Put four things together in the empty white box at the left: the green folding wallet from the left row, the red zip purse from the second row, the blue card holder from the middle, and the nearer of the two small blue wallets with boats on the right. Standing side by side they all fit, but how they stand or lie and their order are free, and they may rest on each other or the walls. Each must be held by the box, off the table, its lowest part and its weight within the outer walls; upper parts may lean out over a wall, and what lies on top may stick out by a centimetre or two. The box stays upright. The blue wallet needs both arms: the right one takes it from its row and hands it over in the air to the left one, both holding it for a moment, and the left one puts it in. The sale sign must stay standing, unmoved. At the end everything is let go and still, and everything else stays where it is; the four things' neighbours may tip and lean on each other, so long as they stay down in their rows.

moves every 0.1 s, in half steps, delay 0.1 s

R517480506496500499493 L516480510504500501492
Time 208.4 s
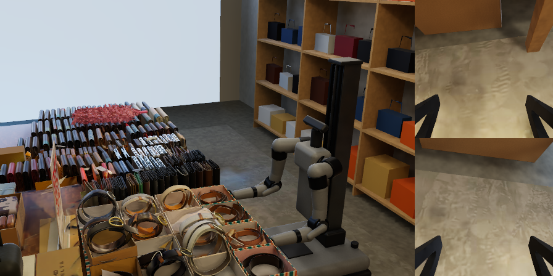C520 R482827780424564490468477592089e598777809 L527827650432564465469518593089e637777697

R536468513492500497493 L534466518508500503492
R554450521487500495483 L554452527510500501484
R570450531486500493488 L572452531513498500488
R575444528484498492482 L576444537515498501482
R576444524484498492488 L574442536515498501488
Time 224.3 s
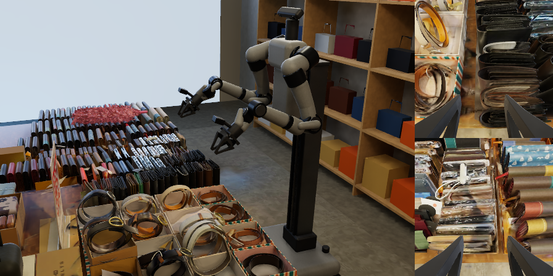C520 R463663777427564475468500595044e575645808 L506663652427564474467501594045e614646694

B520497499
B520497499
B520497500
B519497500
B519497500
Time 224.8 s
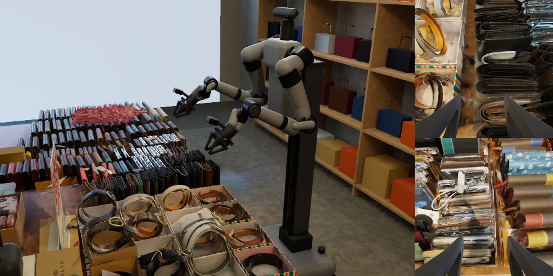C520 R457663776427564475468500595044e569645806 L500663650427564474467501594045e608646693

B519497499
B519497499
B519497500
B519498500
B519498500
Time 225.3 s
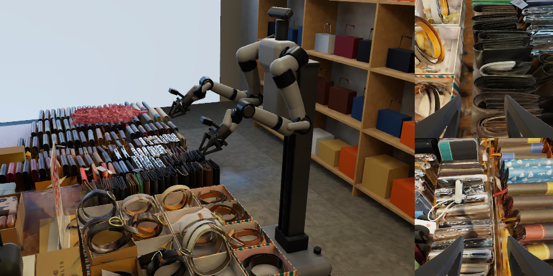C520 R451663774427564475468500595044e564645805 L494663649427564474467501594045e602646691

B519498499
B519497500
B520497500
B520497499
B520497499
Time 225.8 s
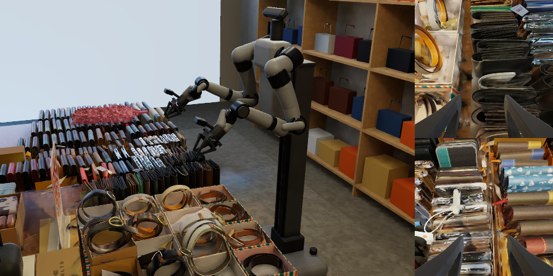C520 R445663773427564475468500595044e558645803 L488663648427564474467501594045e596646690

B519497500
B519497500
B519497500
B519497500
B519497499
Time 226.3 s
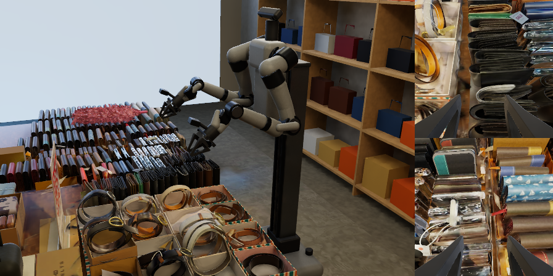C520 R440663772427564475468500595044e552645802 L483663647427564474467501594045e590646689

B519498499
B519498500
B519498500
B519497500
B519497499
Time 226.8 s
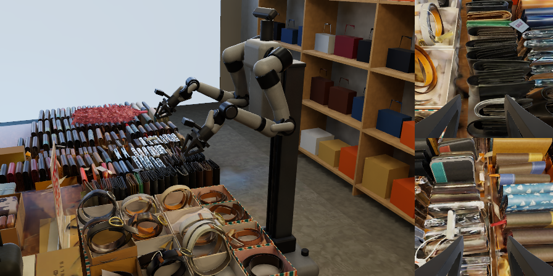C520 R434663770427564475468500595044e546645801 L476663645427564474467501594045e584646687

B520497499
B520497500
B520497500
B519497500
B519497499
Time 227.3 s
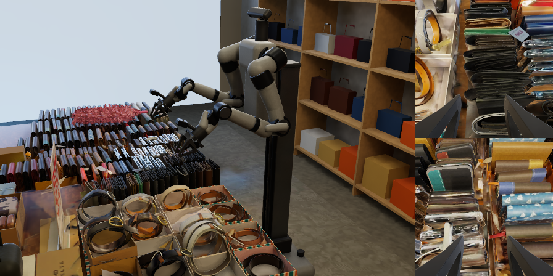C520 R428663769427564476468500595044e540645799 L471663644427564474467501594045e578646686

B519497499
B519498500
B519498500
B519498500
B519497500
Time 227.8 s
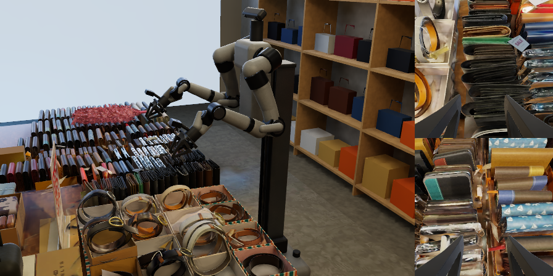C520 R422663768427564476468500595044e534645798 L464663642427564474467501594045e572646684

B519497499
B520497499
B520497500
B520497500
B519497499
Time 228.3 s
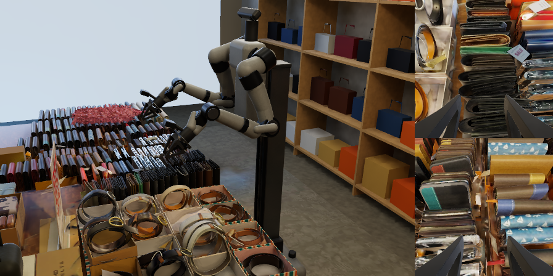C520 R416663767427564476468500595044e529645797 L459663641427564474467501595045e566646683

B519497500
B519497500
B519497499
B519498499
B519498500
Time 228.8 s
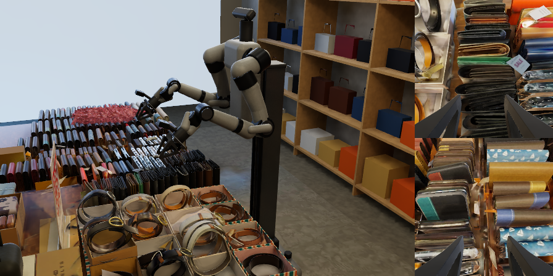C520 R410663765427564476468500595044e523645795 L452663640427564475467501595045e560646682

B519498500
B520497500
B520497500
B520497499
B519497499
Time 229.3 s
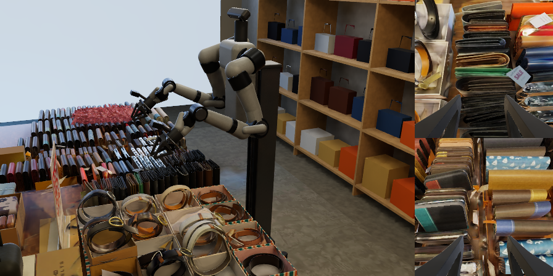C520 R404663764427564476468500595044e516645794 L446663638427564475467501595045e554646680

B519497499
B519497500
B519497500
B519497500
B519498500
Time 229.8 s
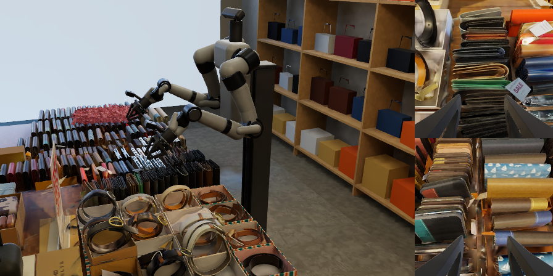C520 R398663763427564476468500595044e510645792 L440663637427564475468501595045e547646679

B519498500
B519498499
B519497499
B515497500
B510498500
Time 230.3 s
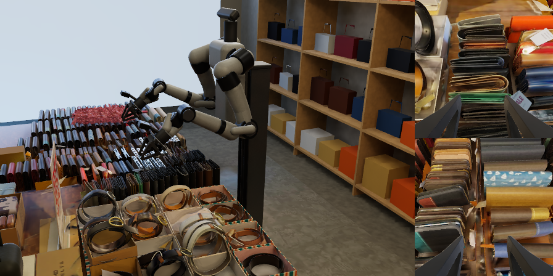C520 R392663761427564476468500595044e505645791 L434663636427564475468501595045e542646677

B505499500
hold
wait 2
L503498522497514495500
L506498544495528490500
L509502560496536488500
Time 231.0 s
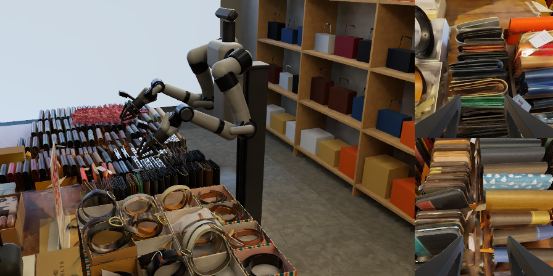C520 R391663761427564476469500595044e504645791 L433662638427564477472503596045e542645675

L511504561496538486500
L512504559494538485500
L510502558494536485500
L510500558494536487500e508444414
L511498554492536487500
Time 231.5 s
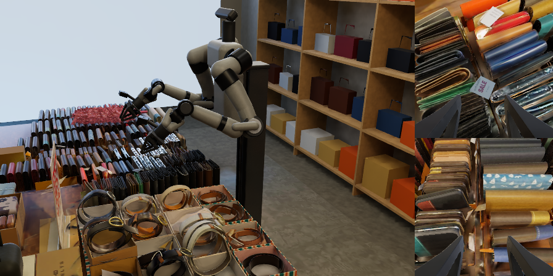C520 R391663761427564476469500595044e504645791 L436663656432573501508507599045e546637659

L508494545489536488500
L501488547492536493500
L502488551494536494500
L507492555494538492500
L506490551494538492500
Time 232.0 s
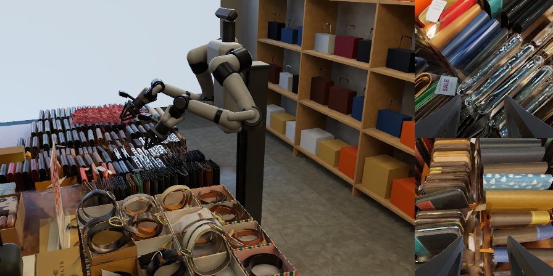C520 R391663761427564476469500595044e504645791 L439664668442580514537510592045e544623643

L504488546494536494500
L506490551494534494500e460432463
L513494557494536492500e455434470
L515492556492536493500
L515490562492536493500
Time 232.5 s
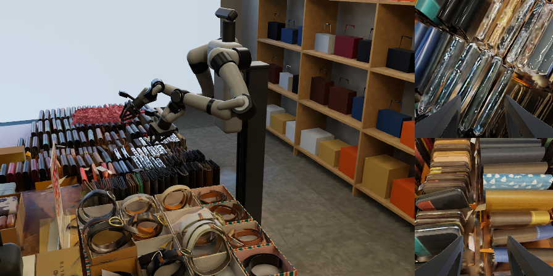C520 R391663761427564476469500595044e504645791 L444664685459587527568509573045e534608634

L523494569494534492500
L526496566492534491500e448458497
L530500563493534489495e443456500
L524496561492534491495
L520498561494534494500
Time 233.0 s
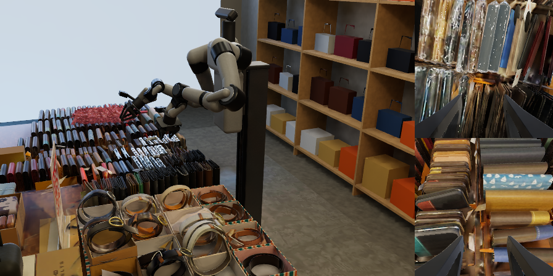C520 R391663761427564476469500595044e504645791 L453666703478592533588504548040e522601634

L526506561493536489500
L514528534494520494500e459490516
L499542515
L496530505
L501510511
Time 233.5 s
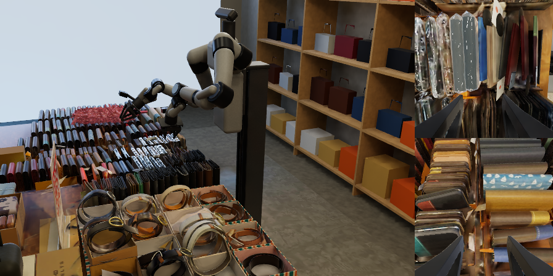C520 R391663761427564476469500595044e504645791 L457672711488594531594501534040e514599637

L496498507
L494496506
L494496506
L494496506
L495498503
L497498503
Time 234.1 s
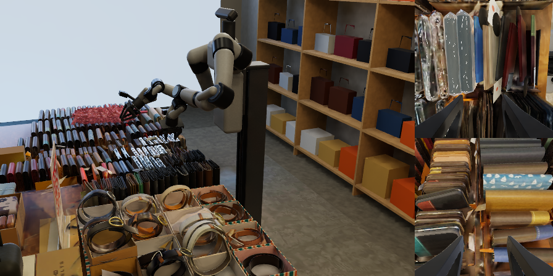C520 R391663761427564476469500595044e504645791 L458673712488594532594500534040e514601638

hold
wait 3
L489504528491498497500
L478508554482498492500
L470510583472498489494
L462508595468498489494
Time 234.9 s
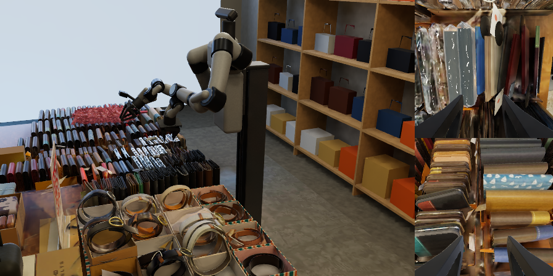C520 R391663761427564476468500595044e504645791 L454676721492597521594500535037e502605650

L459506602468498489494
L460504600470498490500
L476518564474500489500
L487532533479502493500
L503544509485500493500
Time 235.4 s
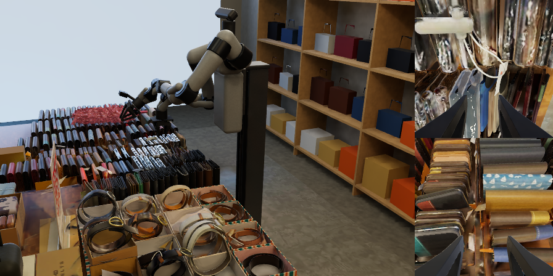C520 R391663762427564476469500595044e504645791 L445682741499600498594502535032e480607679

L509546499490500492500
L510534501497500495500e491486520
L505524504e492484512
L503506492
L506498481
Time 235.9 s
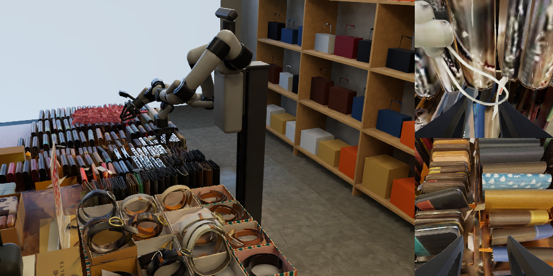C520 R391663762427564476469500595044e504645791 L446691740502600493593501536032e478605684

L509494480
L509498478e496480486
L506500487e492478497
L502504494
L501514498
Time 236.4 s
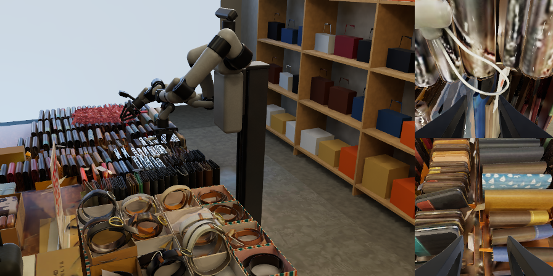C520 R391663762427564476469500595044e504645791 L447691737502600494593501536032e477603683

L502524501
L503528505
L506526508e494492523
L509516505e495490515
L505502497
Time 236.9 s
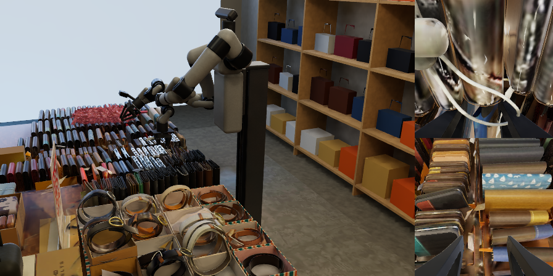C520 R391663762427564476469500595044e504645791 L446696739501600493594501535032e477603686

L501498496
L501498496
L503498497
L503498497
L503498497
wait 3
L502498501499500497479
L500498500499500497479
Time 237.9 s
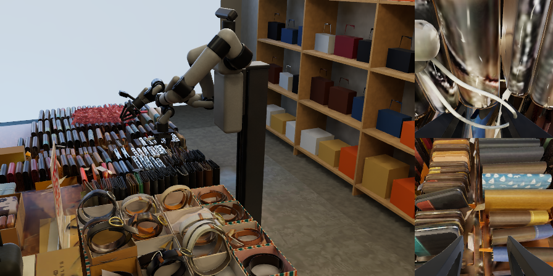C520 R391663762427564476469500595044e504645791 L447696739501600493594501535026e476603687

L501500496500500500490
hold
L501498503
hold
L499492502
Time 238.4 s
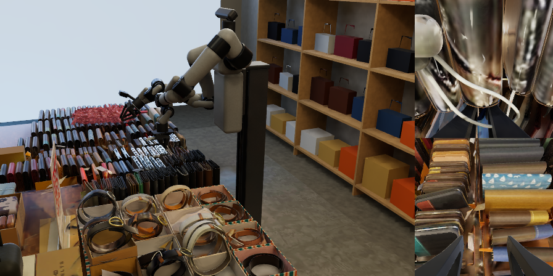C520 R391663762427564476469500595044e504645791 L446696738502600493594501535010e476602687

L500488500
L501484503500500500489
L499484496498500499489
L501476492
L499468491e492472493
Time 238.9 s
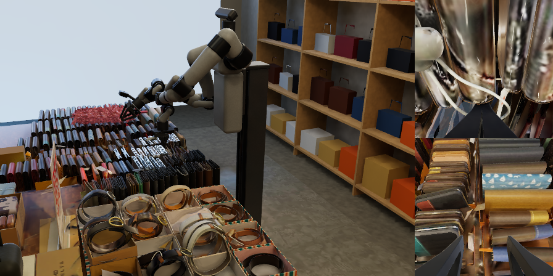C520 R391663762427564476469500595044e504645791 L447693740502600495594500535000e476601686

L498456493e490466491
L492448493
L501430490
L501414477500500500500
L508408450509500499500
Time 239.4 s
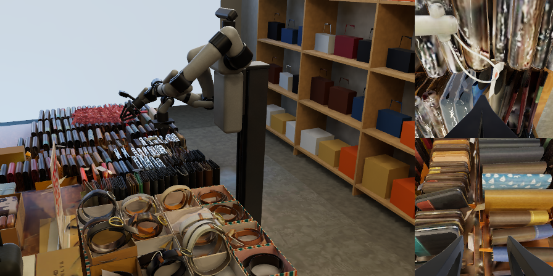C520 R391663762427564476469500595044e504645791 L448678740503600497594498535000e476592679

L513410422515498499500e520398395
L511432384508496496500e533382393
L500446367
L501460363
L507464363
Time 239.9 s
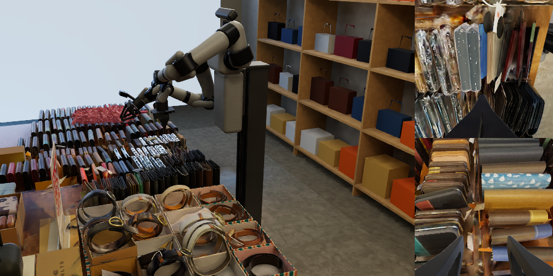C520 R391663762427564476469500595044e504645791 L452662715506600503594493534000e484571658

L509466364
L513468365
L523476366499500504500
L529482368497500508500
L536488371497500508500
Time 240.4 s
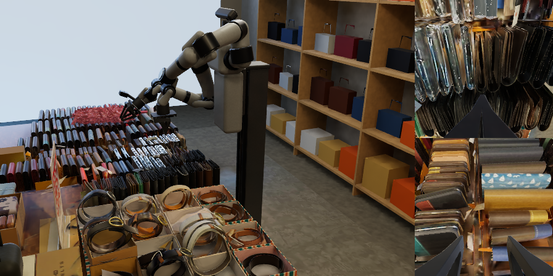C520 R391663762427564476469500595044e504645791 L456657684504600501594495534000e503553645

L540490372496500507500
L541490375495500509500e603474475
L541492375497500509500e601482481
L548498375498498506500
L551500371496498505500
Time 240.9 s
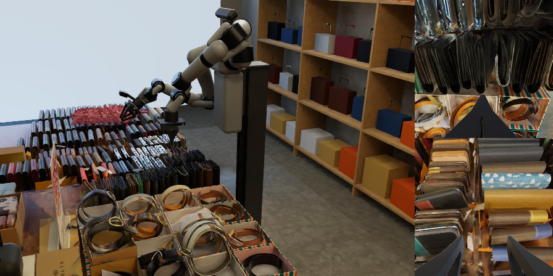C520 R391663762427564476469500595044e504645791 L466656652498600498594503533000e527545639

L543492369495500509500
L544492371496500507500
L548496373494500504500
L548496375494500506500
L551500376496500505500e536512493
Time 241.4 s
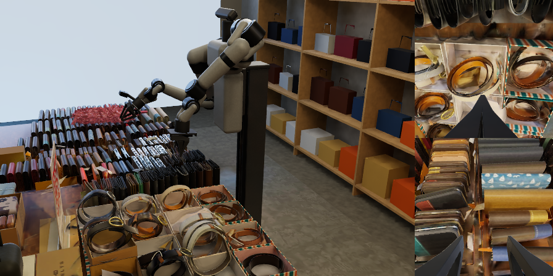C520 R391663762427564476469500595044e504645791 L478655616491599492594511533000e542545639

L554502375496502505500e525516489
L555510385496500505500
L550514399497500503500
L530538442
L509554473
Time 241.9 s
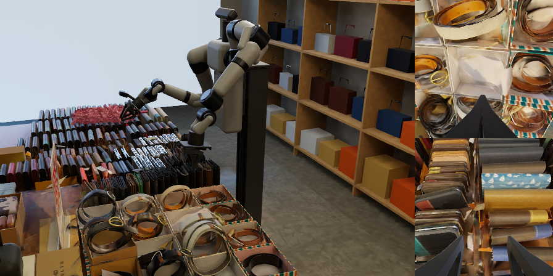C520 R391663762427564476469500595044e504645791 L489657589488599488593516534000e545548637

L500544506
L494518513504504501500
L492496504
L493494502
L495496503
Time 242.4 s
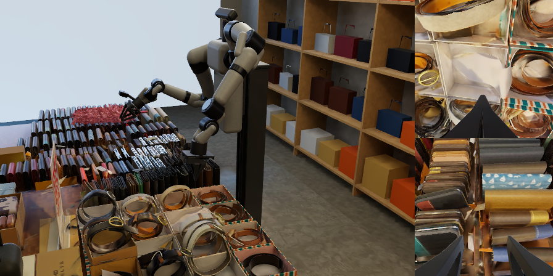C520 R391663762427564476469500595044e504645791 L491665588489599489593515533000e541552635

L493496502
L495496503
L498496499
hold
hold
